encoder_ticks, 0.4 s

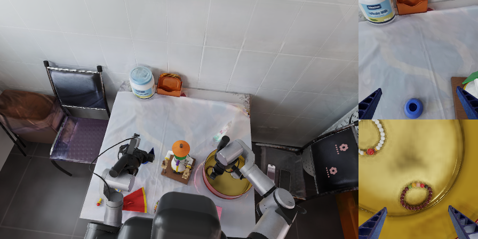R joints -56 -47 47 -86 -66 87 73, 404 -191 81, -3 0 -100, -87 49 3, 86. L joints -9 8 6 -138 14 84 93, 442 205 222, 81 -15 -57, -18 -98 0, 103. Camera 28 0 1264, 49 3 -87, 11 -99 2
1409,1518,2579,1070,1299,3040,2882,86,1947,2138,2118,477,2207,3004,3106,103

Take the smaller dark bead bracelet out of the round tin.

1389,1526,2597,1089,1285,3024,2728,86,1947,2138,2118,477,2207,3004,3106,103
